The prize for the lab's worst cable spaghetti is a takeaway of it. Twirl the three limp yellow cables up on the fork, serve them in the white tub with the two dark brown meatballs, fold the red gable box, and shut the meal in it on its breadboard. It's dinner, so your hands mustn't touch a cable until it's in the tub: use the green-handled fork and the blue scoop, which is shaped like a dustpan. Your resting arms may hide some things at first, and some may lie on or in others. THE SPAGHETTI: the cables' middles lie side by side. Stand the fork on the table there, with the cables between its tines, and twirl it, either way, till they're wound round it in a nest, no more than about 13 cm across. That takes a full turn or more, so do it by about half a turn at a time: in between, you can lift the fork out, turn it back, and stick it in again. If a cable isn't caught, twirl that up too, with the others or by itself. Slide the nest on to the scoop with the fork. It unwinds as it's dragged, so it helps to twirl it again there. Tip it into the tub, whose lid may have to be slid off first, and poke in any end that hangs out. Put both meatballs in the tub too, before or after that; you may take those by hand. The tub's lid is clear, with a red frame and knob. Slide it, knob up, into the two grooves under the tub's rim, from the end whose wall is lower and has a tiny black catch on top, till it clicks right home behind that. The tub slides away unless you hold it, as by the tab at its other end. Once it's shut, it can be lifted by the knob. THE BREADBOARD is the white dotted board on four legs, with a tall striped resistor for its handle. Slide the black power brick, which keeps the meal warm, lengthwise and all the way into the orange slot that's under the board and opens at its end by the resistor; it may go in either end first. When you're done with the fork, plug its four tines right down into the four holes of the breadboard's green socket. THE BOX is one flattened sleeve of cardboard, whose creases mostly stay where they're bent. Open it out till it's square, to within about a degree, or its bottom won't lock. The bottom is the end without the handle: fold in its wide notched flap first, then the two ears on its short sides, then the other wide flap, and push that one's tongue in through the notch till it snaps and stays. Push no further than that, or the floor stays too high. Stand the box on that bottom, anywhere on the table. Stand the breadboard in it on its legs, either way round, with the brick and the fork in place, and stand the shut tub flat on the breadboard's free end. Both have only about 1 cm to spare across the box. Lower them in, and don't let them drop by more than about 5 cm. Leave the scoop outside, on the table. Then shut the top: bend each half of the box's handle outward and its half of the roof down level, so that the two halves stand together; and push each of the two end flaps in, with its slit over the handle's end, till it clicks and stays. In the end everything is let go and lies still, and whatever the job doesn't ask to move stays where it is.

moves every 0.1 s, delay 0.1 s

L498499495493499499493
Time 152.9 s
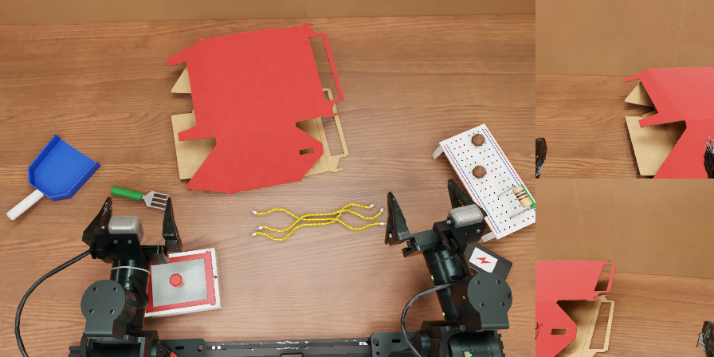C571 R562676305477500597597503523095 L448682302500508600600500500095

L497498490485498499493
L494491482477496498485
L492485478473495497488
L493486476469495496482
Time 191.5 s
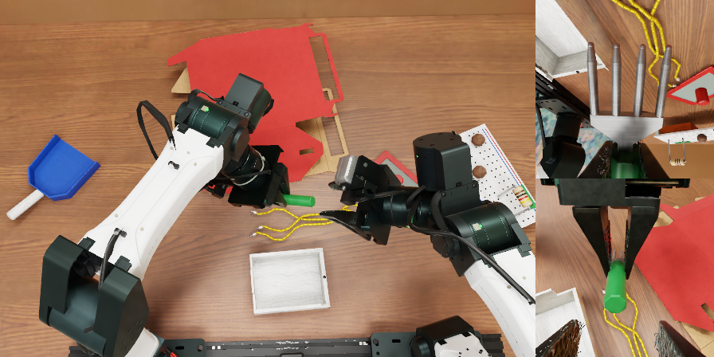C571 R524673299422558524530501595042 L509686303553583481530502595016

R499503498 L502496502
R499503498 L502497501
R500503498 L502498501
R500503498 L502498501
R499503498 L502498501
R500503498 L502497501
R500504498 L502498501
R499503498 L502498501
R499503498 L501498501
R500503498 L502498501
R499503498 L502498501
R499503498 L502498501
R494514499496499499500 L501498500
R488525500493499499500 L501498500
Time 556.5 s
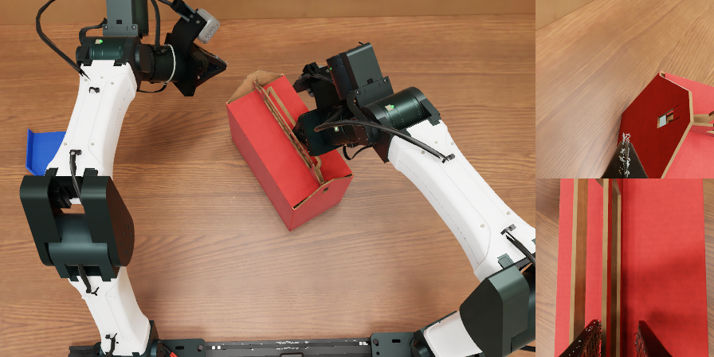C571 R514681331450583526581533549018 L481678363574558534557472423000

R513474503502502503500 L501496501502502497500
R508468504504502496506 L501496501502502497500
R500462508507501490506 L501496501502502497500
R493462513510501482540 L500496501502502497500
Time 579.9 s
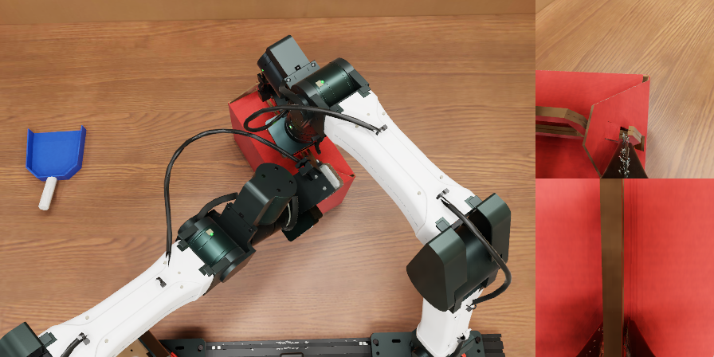C571 R512686331489598519586500550005 L522682307563558552557512419000

L496488480502493500500
L491492475501493500500
L488493474501493500500
L486495475500493500500
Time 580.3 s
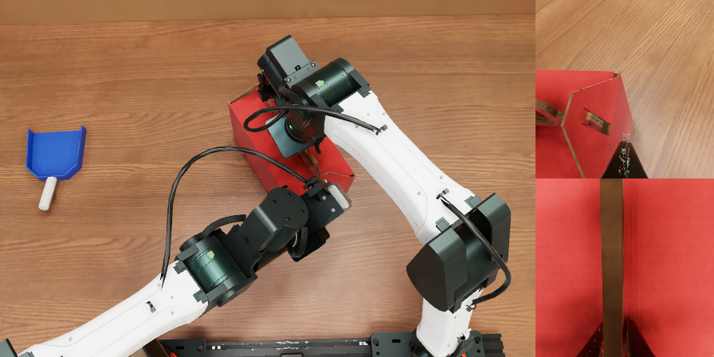C571 R512686331489598519586500550005 L523679298563557553557513419000

L487498482500493501500
L488499488501492500500
L490502496501493500500
L490504500501493501500
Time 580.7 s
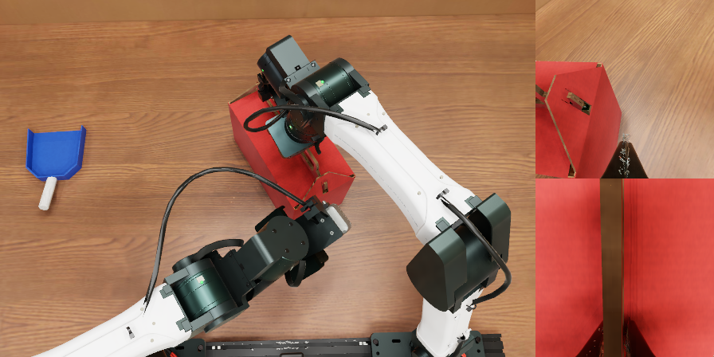C571 R512686331489598519586500550005 L522676291562557553557513419000

L493505503500495501500
L497504503500497502500
L497504503500497501500
L497503503500497501500
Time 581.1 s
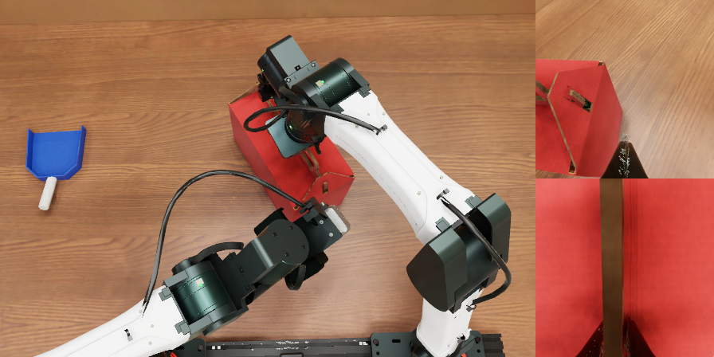C571 R512686331488598519586500551005 L522676291562557554558513420000

L497502502500497501500
L497501503500497501500
L497501503500497500500
L498500503501497500500
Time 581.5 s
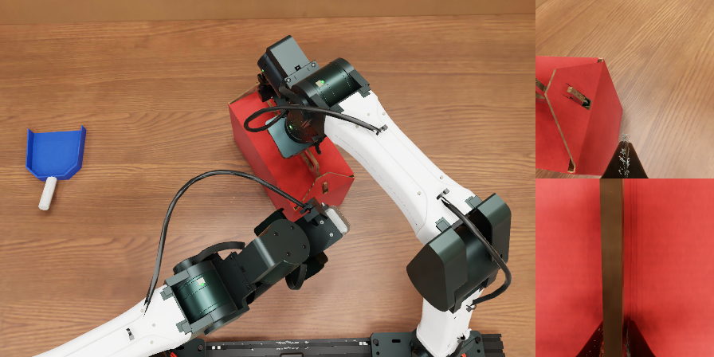C571 R512686331488598519586501551005 L522677291561558554558513420000

L497500503501497500500
L497500503501497500500
L498500503501497500500
L497500503501497500500
L497500503501497500500
L498500503
L498500503
R499500501500500500520 L492490500502496499514
R499500501500500500520 L487480496502495497513
R498501502500500500513 L481471490503495496533
R499510502 L477464487504495495524
